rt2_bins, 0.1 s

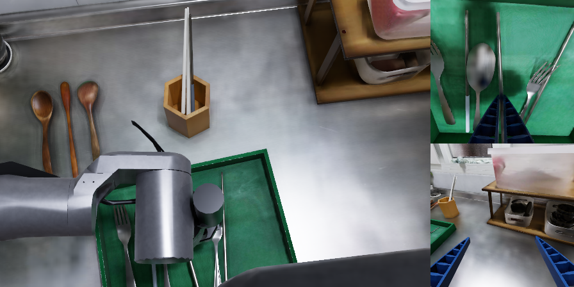R 246 -409 204, 90 37 -25, 38 -93 -1, 101. L 233 71 46, -1 0 -100, 17 -98 0, 5. Camera 140 28 841, 31 -4 -95, -12 -99 0

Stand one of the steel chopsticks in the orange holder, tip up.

0 128 128 128 128 128 128 0 128 128 133 128 128 128 255
